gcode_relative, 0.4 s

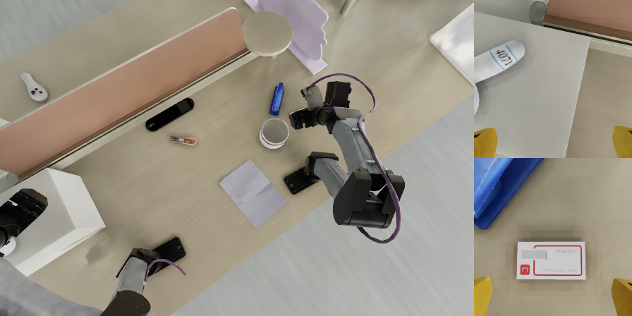R 201 -393 53, 52 -5 -86, -11 -99 -1, 83. L 250 450 267, 53 22 -82, 35 -94 -3, 78. Camera 2 3 800, 22 -12 -97, -47 -88 1

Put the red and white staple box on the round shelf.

T1 G91 G1 X0.3 Y-0.5 Z0.5 A0.0 B-0.4 C0.1 S82.9
T2 G91 G1 X11.4 Y-48.9 Z3.2 A0.7 B-1.4 C-9.7 S78.7
